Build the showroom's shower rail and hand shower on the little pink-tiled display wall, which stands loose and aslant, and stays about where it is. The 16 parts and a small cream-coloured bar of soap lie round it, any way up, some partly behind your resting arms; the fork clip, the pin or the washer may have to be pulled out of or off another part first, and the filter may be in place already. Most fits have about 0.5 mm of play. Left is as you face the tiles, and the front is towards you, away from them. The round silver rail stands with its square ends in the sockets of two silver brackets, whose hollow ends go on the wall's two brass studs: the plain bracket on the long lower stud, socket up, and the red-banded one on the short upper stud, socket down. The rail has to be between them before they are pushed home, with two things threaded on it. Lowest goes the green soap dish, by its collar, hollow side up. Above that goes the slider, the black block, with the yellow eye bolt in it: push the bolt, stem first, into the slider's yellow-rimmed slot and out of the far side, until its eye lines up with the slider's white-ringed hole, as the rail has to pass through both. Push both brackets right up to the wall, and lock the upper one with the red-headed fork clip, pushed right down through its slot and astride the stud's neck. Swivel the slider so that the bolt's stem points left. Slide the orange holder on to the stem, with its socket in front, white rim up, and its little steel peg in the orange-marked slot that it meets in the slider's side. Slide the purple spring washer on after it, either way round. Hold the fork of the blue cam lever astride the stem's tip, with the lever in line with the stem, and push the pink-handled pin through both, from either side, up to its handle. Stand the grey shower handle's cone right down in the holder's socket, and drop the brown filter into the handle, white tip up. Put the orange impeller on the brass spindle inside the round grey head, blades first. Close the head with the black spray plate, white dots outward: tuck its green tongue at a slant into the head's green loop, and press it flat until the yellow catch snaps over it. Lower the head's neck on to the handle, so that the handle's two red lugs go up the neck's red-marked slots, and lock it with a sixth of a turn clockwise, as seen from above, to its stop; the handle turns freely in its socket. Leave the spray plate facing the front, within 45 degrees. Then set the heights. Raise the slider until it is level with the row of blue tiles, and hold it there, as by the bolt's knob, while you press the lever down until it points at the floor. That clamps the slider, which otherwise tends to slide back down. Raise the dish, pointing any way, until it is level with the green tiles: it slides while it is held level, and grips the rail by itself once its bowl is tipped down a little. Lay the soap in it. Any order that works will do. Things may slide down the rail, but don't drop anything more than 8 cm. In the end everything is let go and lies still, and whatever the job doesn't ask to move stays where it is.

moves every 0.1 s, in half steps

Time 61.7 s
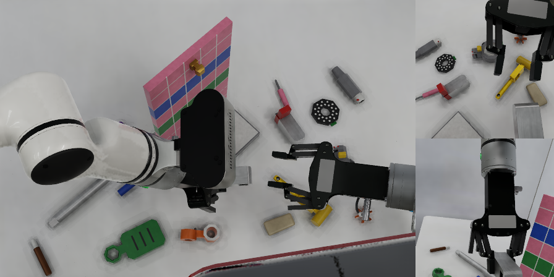C569 R523665302406526522515472595033e620605251 L505672300543589514505513401024e424582266

R499502506536494500500 L502498498479488507490
R499502506537496498500 L504498499479488507490
R497504504535496498500 L505498497481486507490
R499502504535496498500 L503498496481486507490
R499502506533496497500 L503498496481488507490
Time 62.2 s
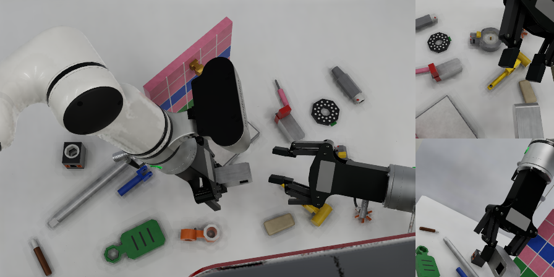C569 R523665304406520526510442581033e615610249 L504672299536593502517495402024e431579272

R498502502520498499500 L504498501489492504490
R498502502520500499500 L504498499489494504490
R499502504525498498500 L501498496487492506490
R500502502521498497500 L504498499489490506490
R497500504520498499500 L505498497489492506490e523506508
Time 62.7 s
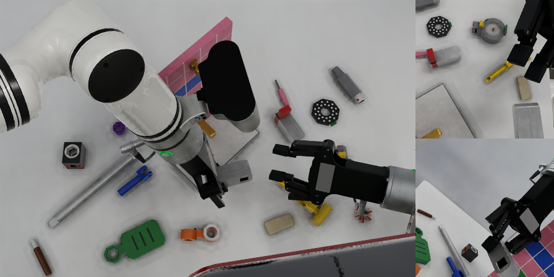C569 R523666305406517529507426567033e612612248 L504672299531595495526486404024e436579275

R497500504522498500500 L502498498489492506490e525506508
R497502504523500498500 L503500496487492506490
R498500502516500499500 L503500496491494503490
R500500500514500498500 L505498497493494503490
R502500502521500497500 L502498498489492506490
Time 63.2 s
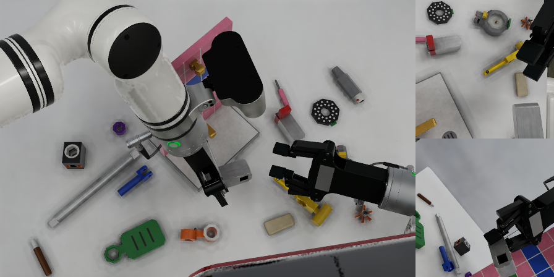C569 R523666306406513531505415552033e609614247 L504672299527596488533479408024e441579277

R501500504523500498500 L504498499489492506490
R500502502514498498500 L505498497493494505490
R498500502514498498500 L503498496491494505490
R500498502521500497500 L500500498489492506490
R500500502523500498500 L502498498489492506490
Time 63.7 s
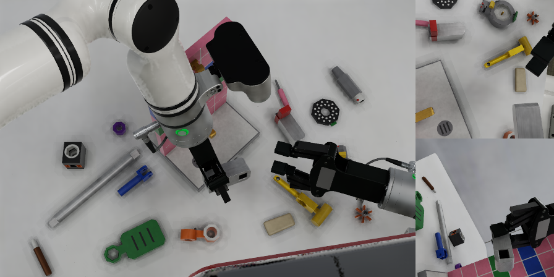C569 R524666306406510533502407535033e607616248 L504672299523596482541473413024e448579279

R500500502514500498500 L505498497493496505490
L505498497
L505500497
hold
hold
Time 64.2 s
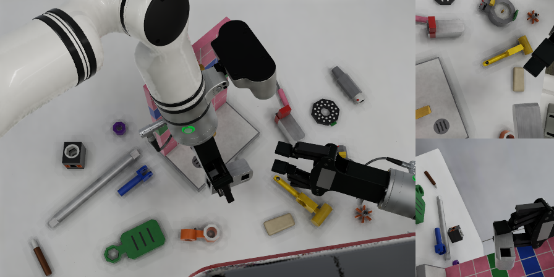C569 R524667307406509533502405532033e606616248 L505672298521596480542472414024e451578279

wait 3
R489502492
R480506485
R477510480
R479510480
R479510482
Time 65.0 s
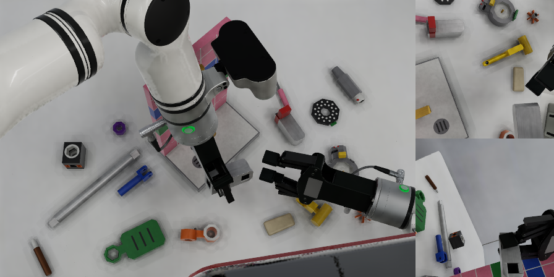C569 R519668303406509533502405531033e604617246 L505672298521596480542472414024e451578279

R484508485
R484506489
R483506491
R481508493
R483508493
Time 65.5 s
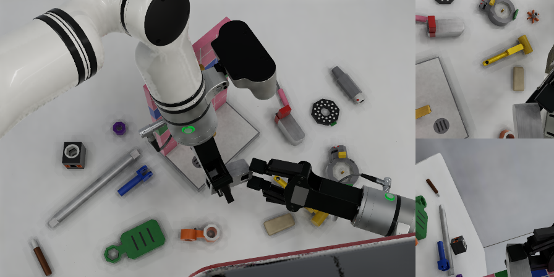C569 R515669301406509533502405531033e602619244 L504672298521596480542472414024e451578279

R483506493
R487504494
R488504496
R490506500
R488504500
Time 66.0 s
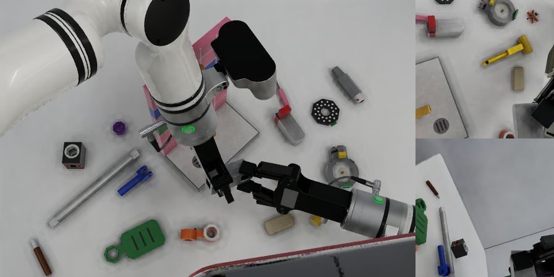C569 R512670301406509533502405531033e600619244 L505672298521596480542472414024e451578279

R490504500
R490502500
R492504501
R492504501
R496502499
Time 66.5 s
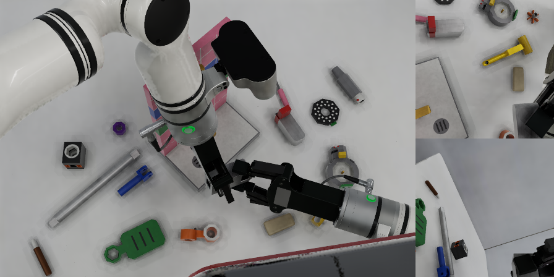C569 R510670301406509533502405531033e599620244 L505672298521596480542472414024e451578279

R496502501
R496502501
R494504501
R494504501
R494504501
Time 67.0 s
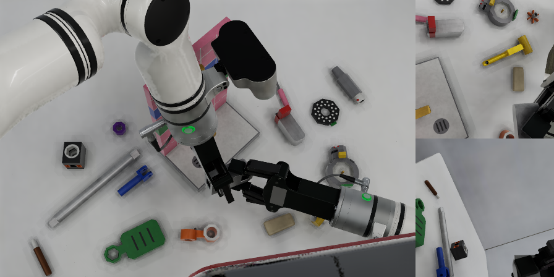C569 R508670301406509533502405531033e598620245 L505672298521596480542472414024e451578279

R496502501
R496502501
R496504501
R494502501e500498512
R493502503e500498512
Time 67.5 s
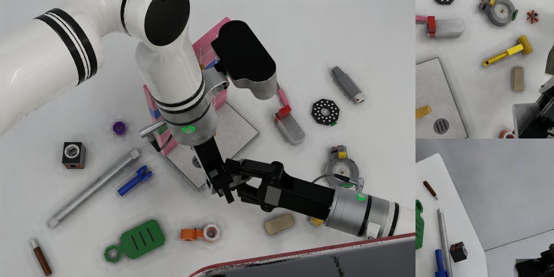C569 R506670302406509533502405531033e598620246 L505672298521596480542472414024e451578279

R499504504
R502504502
R502504502
hold
hold
